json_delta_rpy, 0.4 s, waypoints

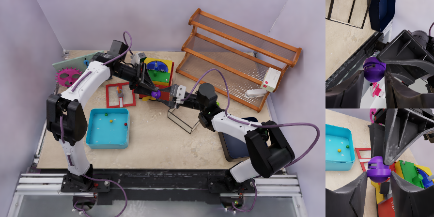R 311 3 232, 25 97 -1, 87 -22 44, 35. L 329 32 238, -3 -86 -51, 0 -51 86, 32. Camera -155 3 963, 48 -2 -88, 0 -100 2

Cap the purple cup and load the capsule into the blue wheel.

{"right": {"position": {"x": 2.0, "y": 0.0, "z": 4.0}, "rotation": {"roll": 0.4, "pitch": -0.6, "yaw": -0.1}, "grip": 0.00}, "left": {"position": {"x": 4.0, "y": -6.0, "z": 2.0}, "rotation": {"roll": -6.9, "pitch": -0.2, "yaw": -0.2}, "grip": 0.00}}
